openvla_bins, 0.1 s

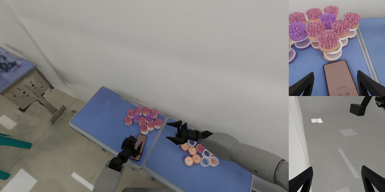R 129 184 755, -97 -21 -12, -12 84 -53, 70. L -44 276 882, 48 -36 80, 84 46 -30, 62. Base. Camera 972, 0 -56 -83

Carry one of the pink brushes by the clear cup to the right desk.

128 128 128 128 128 128 201 128 129 131 127 124 123 179 128 128 128
